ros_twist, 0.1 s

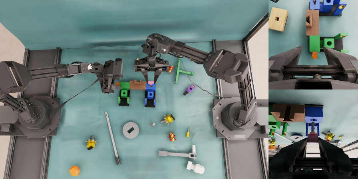R 157 -69 104, -60 -1 -80, 0 -100 1, 25. L 163 77 74, -4 -60 -80, -100 5 1, 53. Camera -159 -6 1039, 28 2 -96, 1 -100 -1

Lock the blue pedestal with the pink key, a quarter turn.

right_twist: {linear: {x: -0.003, y: -0.003, z: 0.002}, angular: {x: 0.00, y: 0.00, z: 0.00}}
right_gripper: {position: 0.003}
left_twist: {linear: {x: 0.000, y: 0.000, z: 0.000}, angular: {x: 0.00, y: 0.00, z: 0.00}}
left_gripper: {position: 0.054}
